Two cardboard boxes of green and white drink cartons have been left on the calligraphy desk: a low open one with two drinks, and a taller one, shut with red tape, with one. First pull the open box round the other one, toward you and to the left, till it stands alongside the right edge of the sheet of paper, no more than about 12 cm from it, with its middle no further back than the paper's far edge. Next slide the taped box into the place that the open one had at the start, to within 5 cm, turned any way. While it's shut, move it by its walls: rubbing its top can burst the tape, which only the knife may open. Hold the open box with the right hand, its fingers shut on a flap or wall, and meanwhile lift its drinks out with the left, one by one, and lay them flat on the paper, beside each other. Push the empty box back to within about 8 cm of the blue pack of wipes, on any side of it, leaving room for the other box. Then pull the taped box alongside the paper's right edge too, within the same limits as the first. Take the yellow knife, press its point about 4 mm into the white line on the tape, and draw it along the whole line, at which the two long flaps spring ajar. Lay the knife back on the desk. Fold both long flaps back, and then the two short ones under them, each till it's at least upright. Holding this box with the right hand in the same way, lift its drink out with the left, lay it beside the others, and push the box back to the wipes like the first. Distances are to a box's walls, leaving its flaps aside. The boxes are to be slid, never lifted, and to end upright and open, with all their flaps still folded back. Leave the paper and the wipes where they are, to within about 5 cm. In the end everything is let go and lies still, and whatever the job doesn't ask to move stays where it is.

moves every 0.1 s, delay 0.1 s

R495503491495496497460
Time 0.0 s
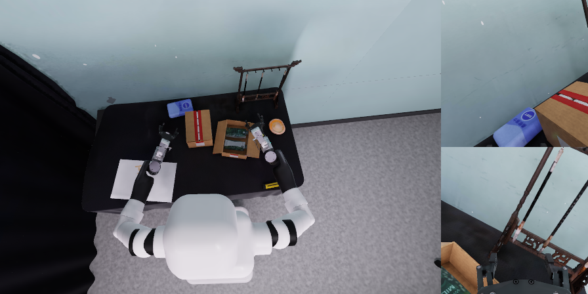C571 R539777398466507594586462534071e588754262 L422782388522510597590537475070e391754250

R490506483491492495460
R486507473487487493465
R483510467483484491484
R481510461480481488494
R479510457478479487500
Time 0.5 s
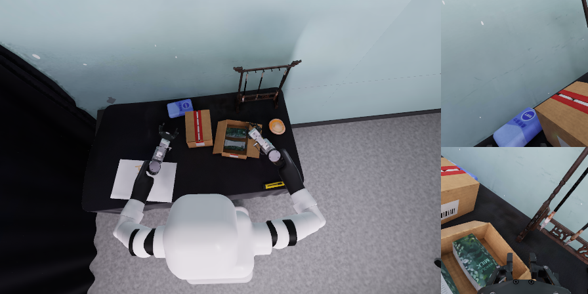C571 R531783383448538576568465564024e596746262 L422782388522510597590537475070e391754250

R478508457478479487500
R478508458478479487500
R479506461480480488500
R481505465481481488500
R484504473485485491500
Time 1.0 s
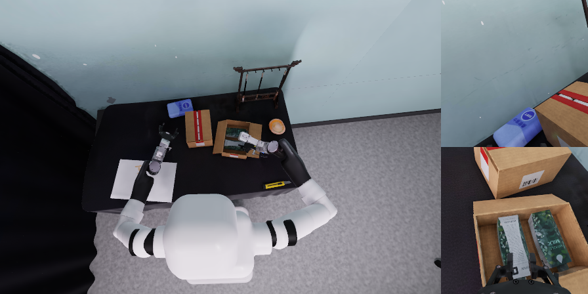C571 R521790359441575530531487594023e601736271 L422782388522510597590537475070e391754250

R487502481489489494500
R489503484491491495500
R490503486492492495500
R494501493496496497500
R497499499
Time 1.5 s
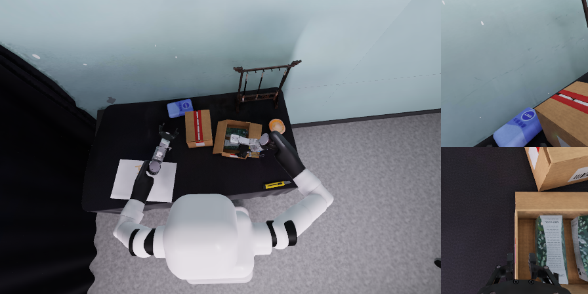C571 R516791351445583509515500599023e598734280 L422782388522510597590537475070e391754250

hold
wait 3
R495508499
R491515499
R491523497
R494528498
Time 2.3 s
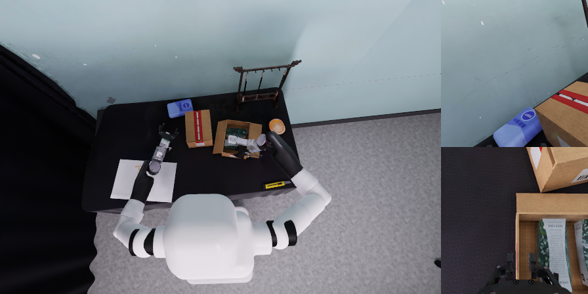C571 R514796351445583510515499599023e597735281 L422782388522510597590537475070e391754250

R497524498
R499517498
R500508499
R500504499
hold
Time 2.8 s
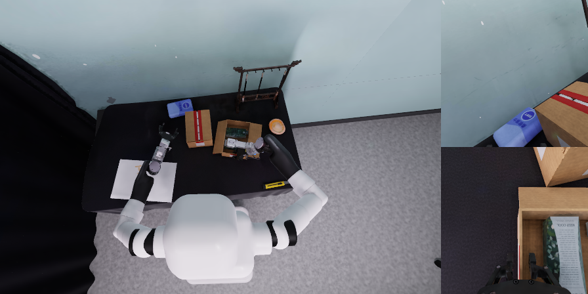C571 R514803350445583509516499599023e595738280 L422782388522510597590537475070e391754250

hold
R499501500500500501477 L501501501499501502500
R499501500500500501477 L501503501499501504500
R500500500499500500489 L502503503498502506500
L502505503497503508500
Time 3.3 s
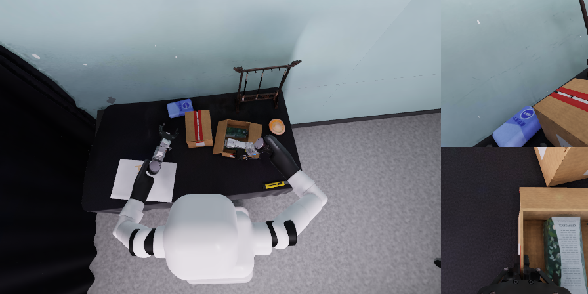C571 R513804350445583509515500599004e595738280 L423784388523514596587541473070e391754251

L503506505497504511500
L504508505496505513500
L504509506494506515500
L504510507494506516500
R503499491500499500497 L505509508494507517500
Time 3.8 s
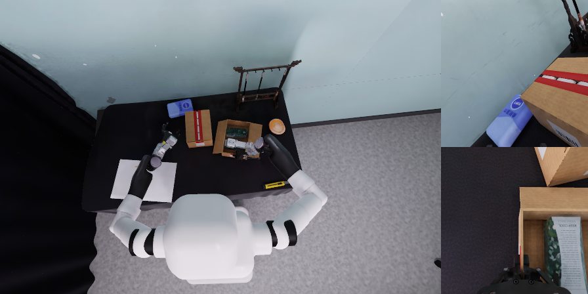C571 R513804350445583508515500599004e596737279 L425789391527529592572557461070e388750256

R505499482 L506510507494507518500
R509499469500497500497 L506508507495507518500
R512499462500496500497 L507509506494507518500
R512499456500496500497 L507509506494507517500
R511499453500496500497 L508507506494506517500
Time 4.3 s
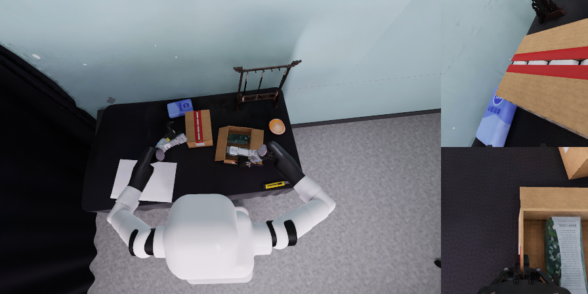C571 R518803335445583506511500599004e603734271 L429796393526549583545570444070e387746265

R506499451500496500497 L508507505495506516500
R502499451500496500497 L510505505496506514500
R490499453500495501497 L508505504496505512500
R481499456500495501497 L509504503496505511500
R468499464500495501497 L507503503496504510500
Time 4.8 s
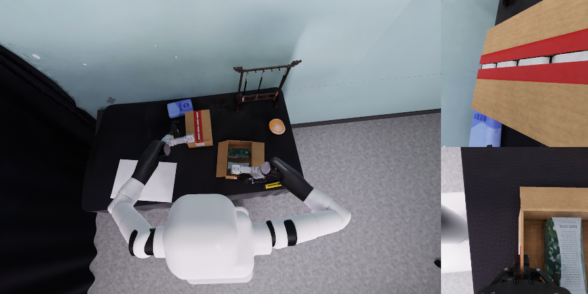C571 R518803315445583503505500600004e610728261 L432800394520562576522572435070e388742273

R460499472500495500497 L506502502497503508500
R452498479499494501497 L505501502498502507500
R449498482499494502497 L505503502498502506500
R500500500500500500497 L500500500500500500500
R500500500500500500497 L500500500500500500500
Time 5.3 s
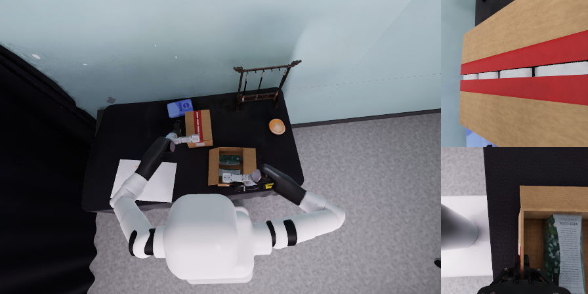C571 R511804307447585502502499600004e608732261 L434801395515568572511571431070e390740278

R492497498 L499502499
R497497499
R498498500
R498498500
R498498500
R498496500 L502500501500501502500
R498495500499499502497 L504500502499502504500
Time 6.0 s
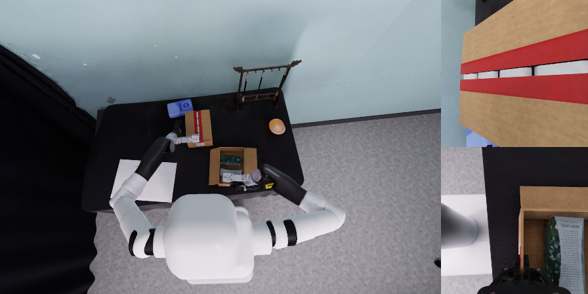C571 R509803307446584501502500600004e607732261 L434802395515568571509571430070e390740278

R489495497 L504500502
R481497495501498501497 L502499502
R466497491501496501497
R458497490500495501497
R453496492500495502497
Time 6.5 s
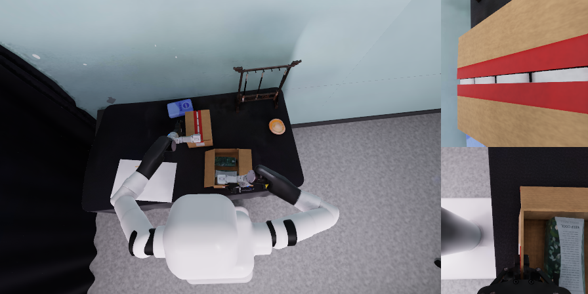C571 R498803303446584498497501600004e601738265 L435802395514569571506571429070e391740280

R454497494501495501497
R455497496501495501497
R454497496500495501497
R455497498500496501497
R455497498501495501497
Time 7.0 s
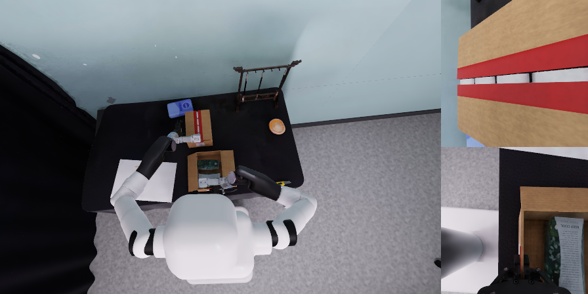C571 R476802300446584493490501599004e585749276 L435802395514569571506571429070e391740280

R457498499501495501497
R458497499500496501497
R469498500500497500497
R478498500
R489499502
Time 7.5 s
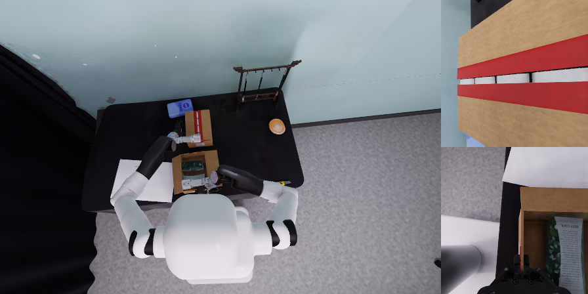C571 R459802299446584490484501599004e571754284 L435802395514569571506571429070e391740280

R496499501
hold
hold
R499499501501499501533 L508500501
R499499501501499501533 L516500501
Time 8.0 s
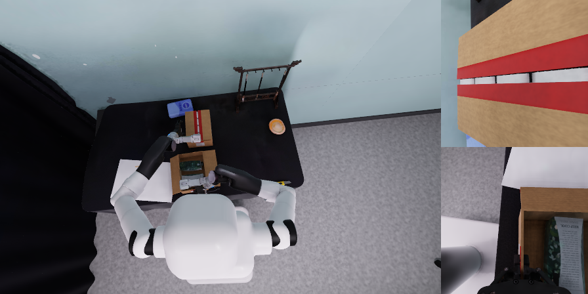C571 R457801299445583490483501599011e569754285 L436802395513569571506571429070e392740281

R501501501500500500524 L527499503500504499500
R502502500500500499506 L532499506500508499500
R502496499 L536499508500511500500
R501490499 L539500507500513500500
R501478499 L540500506500513500500
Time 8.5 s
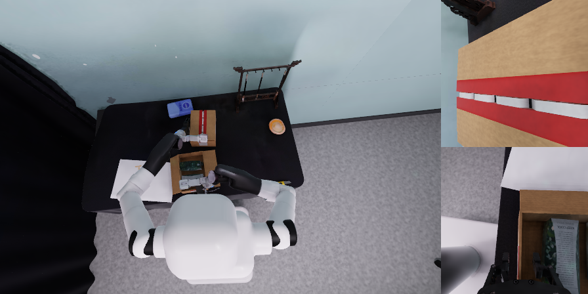C571 R458799299446583491483500599036e571753285 L452802399524569568496571429070e398740286

R501470500 L539500505500513500500
R514474505511495505500 L541499503500514499500
R527481509521491509500 L540499501499514499500
R539494508524489508500 L540499499499514500500
R540500506525488508500 L540499498500513500500
